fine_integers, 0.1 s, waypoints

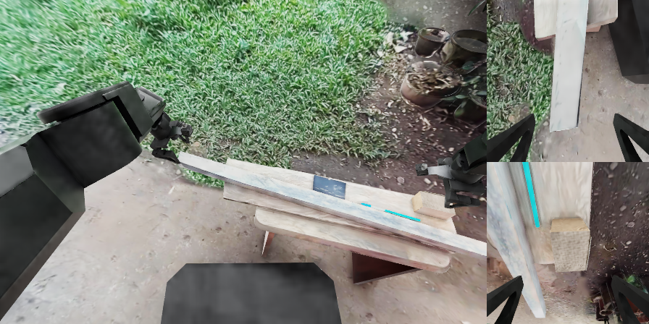R 462 -571 123, -12 -21 -97, 95 -31 -5, 94. L 620 230 105, -13 -39 -91, -97 25 3, 83. Base. Camera 218 26 713, 51 0 -86, -1 -100 0
46212,-57135,12279,24432,17780,-3382,9443,62012,23002,10505,17068,-21833,3347,8312,0,0,0

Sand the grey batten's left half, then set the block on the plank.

46210,-57335,12079,24487,17878,-3365,9447,62209,22600,10105,16725,-22129,3265,8328,0,0,-5
